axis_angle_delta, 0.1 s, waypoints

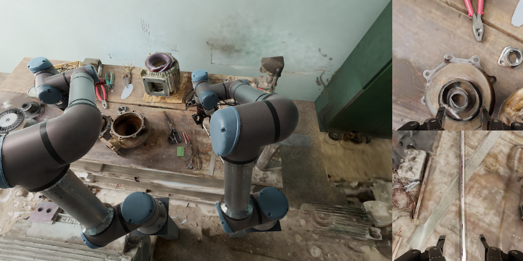R 456 -29 51, -24 -10 -97, -37 93 -1, 47. L 480 604 170, -2 -6 -100, 26 -96 6, 51. Camera -160 26 1009, 52 0 -85, -3 -100 -2

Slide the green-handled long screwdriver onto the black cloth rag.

right position: -0.3 0.0 -0.3; rotation: 0.14 0.96 -0.25 0.5; gripper: 4.8
left position: 0.0 0.0 0.0; rotation: 0.82 0.21 -0.54 0.3; gripper: 5.0
